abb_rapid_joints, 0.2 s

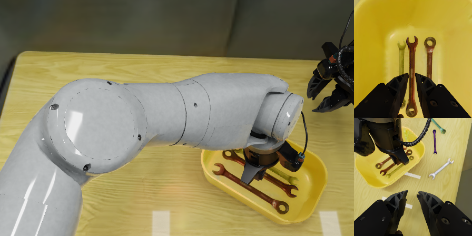R joints -3 -39 -6 -67 23 -4 80, 477 -268 137, -9 34 -94, 97 25 0, 27. L joints -1 -103 36 -61 -47 23 -49, 369 -164 22, -9 -15 -98, -83 55 -1, 14. Camera 105 19 805, 45 0 -89, -1 -100 0
T_ROB_R: MoveAbsJ [-3.4,-38.9,-5.7,-66.9,22.7,-4.2,80.2], vmax, fine, tool0;
T_ROB_R: g_MoveTo 26.5;
T_ROB_L: MoveAbsJ [-0.9,-103.1,36.1,-61.2,-46.9,23.3,-49.4], vmax, fine, tool0;
T_ROB_L: g_MoveTo 13.8;

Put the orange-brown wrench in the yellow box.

T_ROB_R: g_MoveTo 26.7;
T_ROB_L: MoveAbsJ [-0.6,-103.2,36.2,-60.7,-46.9,22.8,-50.0], vmax, fine, tool0;
T_ROB_L: g_MoveTo 27.3;
